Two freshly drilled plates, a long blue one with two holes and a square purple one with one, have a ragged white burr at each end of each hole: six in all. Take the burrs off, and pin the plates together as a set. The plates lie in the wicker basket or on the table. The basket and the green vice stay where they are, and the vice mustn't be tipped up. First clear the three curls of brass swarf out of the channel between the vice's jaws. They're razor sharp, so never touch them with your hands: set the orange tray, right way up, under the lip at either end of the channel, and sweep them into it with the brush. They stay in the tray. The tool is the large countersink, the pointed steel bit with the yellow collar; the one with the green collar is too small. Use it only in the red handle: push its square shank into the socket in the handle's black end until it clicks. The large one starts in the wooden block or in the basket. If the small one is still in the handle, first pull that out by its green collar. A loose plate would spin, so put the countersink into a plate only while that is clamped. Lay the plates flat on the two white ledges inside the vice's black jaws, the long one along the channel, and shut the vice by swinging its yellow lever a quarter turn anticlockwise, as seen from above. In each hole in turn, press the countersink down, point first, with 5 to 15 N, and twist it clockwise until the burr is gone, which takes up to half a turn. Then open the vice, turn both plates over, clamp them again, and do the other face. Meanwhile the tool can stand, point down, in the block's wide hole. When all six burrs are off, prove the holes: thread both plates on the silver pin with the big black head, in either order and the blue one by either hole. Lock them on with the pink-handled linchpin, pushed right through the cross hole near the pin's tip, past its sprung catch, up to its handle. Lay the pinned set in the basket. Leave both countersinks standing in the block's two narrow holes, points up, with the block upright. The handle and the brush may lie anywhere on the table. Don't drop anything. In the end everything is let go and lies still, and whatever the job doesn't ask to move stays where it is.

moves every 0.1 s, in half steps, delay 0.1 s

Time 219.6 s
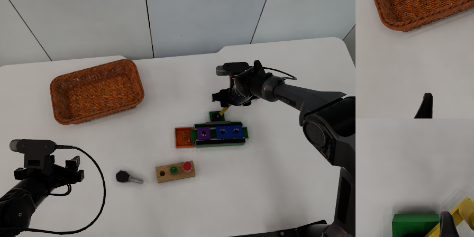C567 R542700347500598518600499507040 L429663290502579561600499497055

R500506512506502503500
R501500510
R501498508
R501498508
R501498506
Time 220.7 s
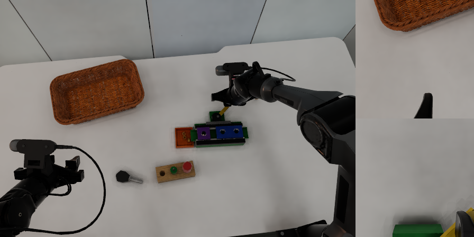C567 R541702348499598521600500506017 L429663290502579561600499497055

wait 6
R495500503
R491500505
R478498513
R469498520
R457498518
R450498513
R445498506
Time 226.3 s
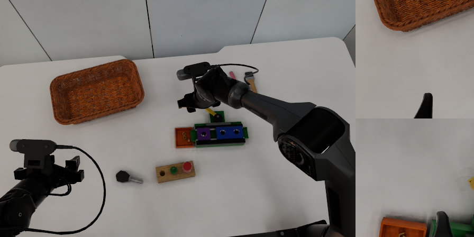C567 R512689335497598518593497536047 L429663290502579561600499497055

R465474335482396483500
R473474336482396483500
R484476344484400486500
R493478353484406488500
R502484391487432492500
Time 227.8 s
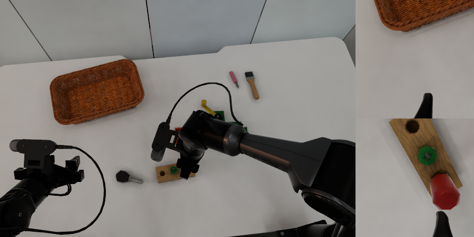C567 R507682296499600500529500596047 L429663290502579561600499497055

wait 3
R498508498
R495516495500502502500
R490534488500504502500
R486552486
R485562490502506502500
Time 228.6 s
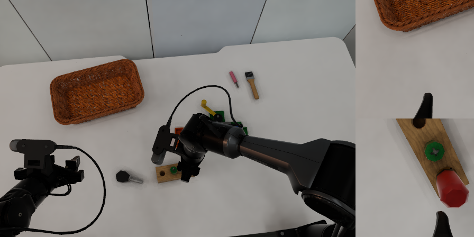C567 R507684294500600499529501596047 L429663290502579561600499497055

R486566496502506502500
R490560501
R491554505
R493540505
R495528505
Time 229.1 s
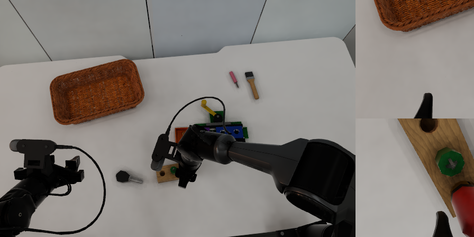C567 R506695292500600499530501595047 L429663290502579561600499497055

R495518505
R495512503
R497512504
R497510504
R497510504
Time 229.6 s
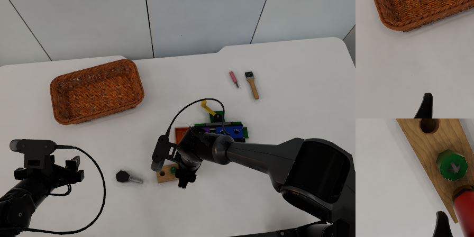C567 R506696292500600500530500595047 L429663290502579561600499497055

R497508504
R497506504500502500460
R500504502500502500460
R500500502500500500466
R498498502500500500475
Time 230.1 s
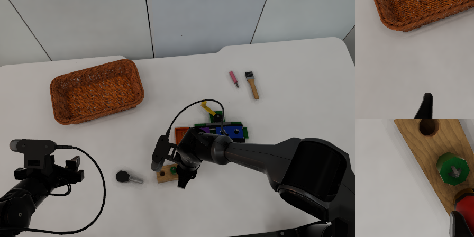C567 R506697292500600500531500595026 L429663290502579561600499497055

R498498502500500500475
R498500502500500500475
hold
hold
hold
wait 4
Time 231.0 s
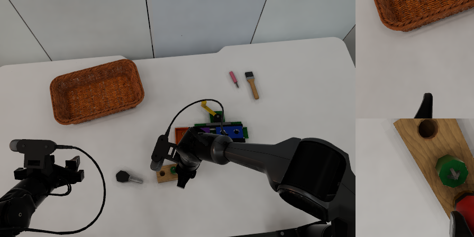C567 R505697293499600500531500595026 L429663290502579561600499497055

hold
R502494498
R502490498
R502468498
R502448500
R500424500 L500498512505502505500
R498406500 L500496524511504510500
R500420502502496502490 L527488552526516516500
R503440505502492502490 L554482573540528518500
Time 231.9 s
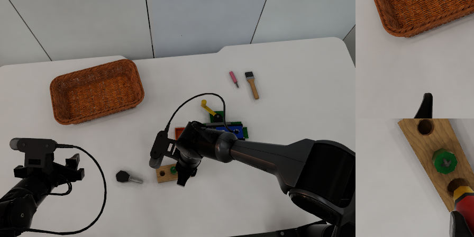C567 R505686293500600499531501595026 L430662294500575566600504494055

R507464521504468503490 L601474571545542509500
R511478536504444503490 L632468562546552501500
R516486557506416501490 L655472531538558489500
R522490568506398501490 L667478506529562482500
R532498573507388497490 L671488475518566476500
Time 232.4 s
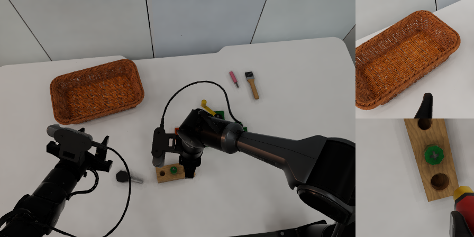C567 R506683298498600500501500600026 L451657304521555581594512468055

R537500576507384497490 L668494454510566473500
R543500577507382495490 L658500430500564472500
R548498576505382495490 L650502415494564471500
R548498570505390493490 L629506404488560474500
R549498566503396492490 L614508399485556478500
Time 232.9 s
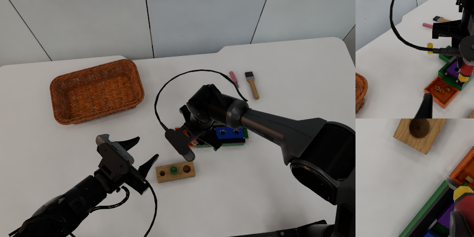C567 R514685315498600500425498566026 L486655291567542561568498427055

R538498546503424494490 L576508420486540484500
R528496530501450494490 L549508444489526490500
R516494514501476496490 L522508473493512495500
R509492507500488498490 L510508487494506497500
R506492503500494498490 L505508495
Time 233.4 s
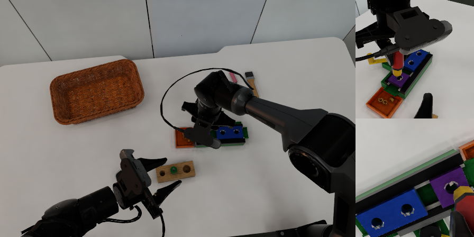C567 R518685321499600500407499537026 L496656281580539546553489416055

R506492501 L503506496
R506492501 L502506498
R506492501 L502506498
R506492501 L500504500
R504494503
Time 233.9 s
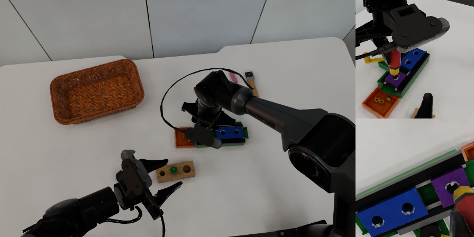C567 R519685321500600499407500536026 L496656281580540545552488416055

R502494502
R502494502
R500496502
R500496502
hold
hold
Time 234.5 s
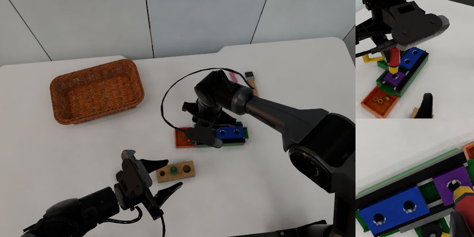C567 R519685321500600500406500535026 L496656280580540544552488416055

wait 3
R502500500
R502500502
R503502505498498498490
R505506505
R503510505498496498490
R504518501
R502524498
R502528498
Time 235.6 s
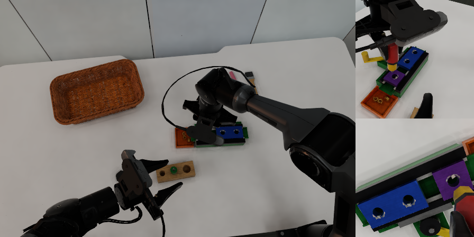C567 R520684322501600500406501534026 L496656280581540544552488416055

R500532498
R498536498
R496540497
R497542495
R499538494
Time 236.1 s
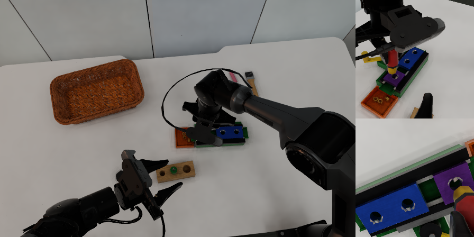C567 R519688322501600500406501534026 L496656280581540544552488416055

R501534494
R503532490
R504532488
R504532488
R504532488
R504532488
R503530490496504497490
R505530491496530497490
R506530489494556499490
R506530489494596501490
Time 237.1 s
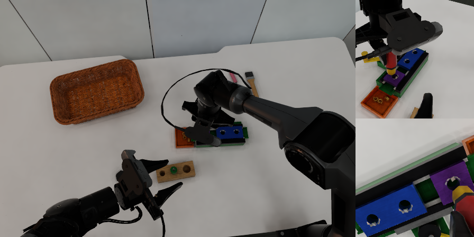C567 R519688323500600501408500540026 L496656280581540544552488416055

R506530487492626501490
R506530489492646503490
R504530488492654503490
R504530488492656503490
R502530488492658503490
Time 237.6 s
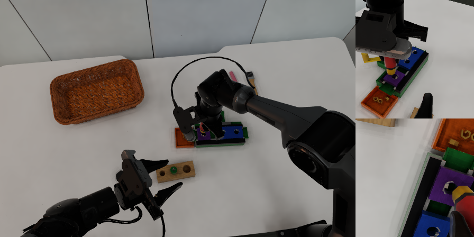C567 R519688322499600500471500596026 L496656280581540544552488416055

R502530488491658505490
R500530488493658505490
R500530488493658505490
R498528488492656503490
R499528490492654503490
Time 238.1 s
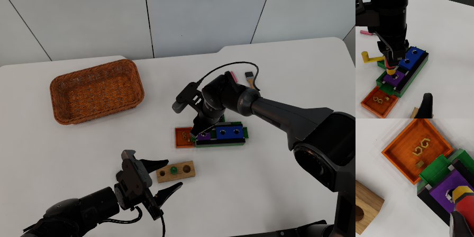C567 R519688322497600501579502562026 L496656280581540544552488416055

R499530490493652503490
R499530490493650503490
R499530490493650503490
R501528490494646501490
R501530490494646501490
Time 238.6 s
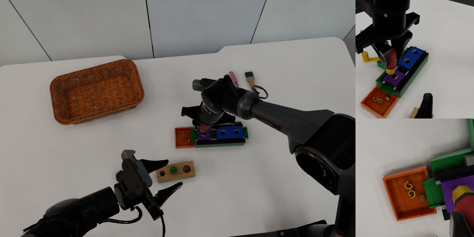C567 R518688322496600502593504462026 L496656280581540544552488416055

R501530490494630501490
R501530490494618501490
R503530490494578499490
R501530490494548497490
R502524488495520495490
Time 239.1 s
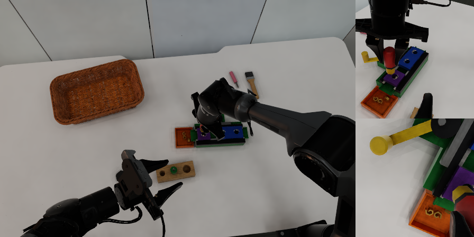C567 R518688323496600504546505412026 L496656280581540544552488416055

R502518488495508495490
R504500488495502495490
R504484488495500495490
R504474488495492495490
R503466490497486495490
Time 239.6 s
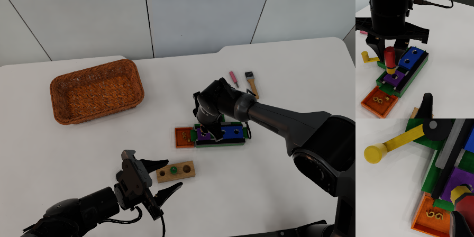C567 R519688322499600502541502409026 L496656280581540544552488416055

R502468498501456496490
R503474505503430496490
R507484509503402494490
R509488509505386493490
R513490510505380493490
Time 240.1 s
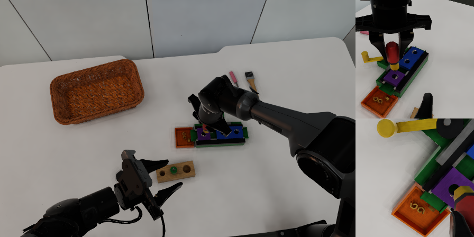C567 R519685322501600502574501433026 L496656280581540544552488416055

R513490508503376492490
R516494504503376492490
R518496503501376490490
R520496501501376490490
R520496501501376492490
